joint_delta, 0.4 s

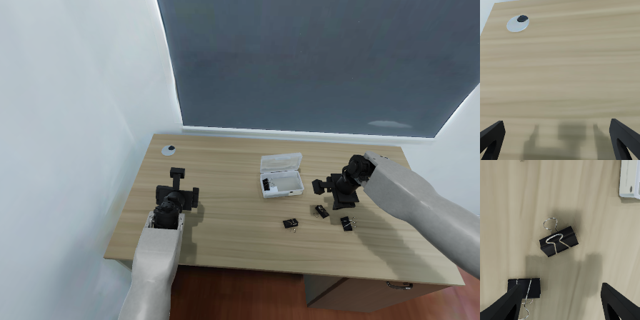R joints -30 -44 48 84 27 -24 72, 581 -266 105, 7 11 -99, 100 4 7, 65. L joints -5 8 -1 -97 0 40 0, 607 272 125, 80 6 -60, -2 -99 -13, 89. Torso joints -205. Base. Camera 158 62 841, 63 0 -77, 0 -100 0

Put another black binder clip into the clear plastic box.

R512463503514507496516501 B500500500
